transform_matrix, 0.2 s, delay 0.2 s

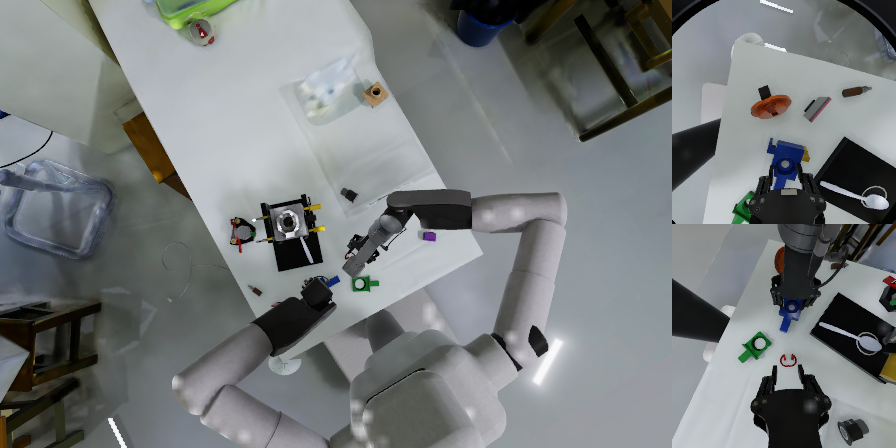R 304 -66 66, -14 48 -86, 96 26 0, 37. L 280 83 30, 0 -1 -100, 98 19 0, 43. Camera 352 -34 1318, 5 -2 -100, -55 -84 -1
right matrix: -0.227 0.965 -0.136 0.304 0.834 0.264 0.484 -0.066 0.503 -0.003 -0.864 0.066; gripper: 0.037
left matrix: -0.193 0.981 0.004 0.280 0.981 0.193 -0.012 0.083 -0.013 0.001 -1.000 0.030; gripper: 0.043

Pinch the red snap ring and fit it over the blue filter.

right matrix: -0.224 0.965 -0.135 0.305 0.834 0.262 0.485 -0.066 0.504 -0.004 -0.864 0.066; gripper: 0.038
left matrix: -0.193 0.981 0.001 0.281 0.981 0.193 -0.012 0.088 -0.012 -0.001 -1.000 0.043; gripper: 0.042
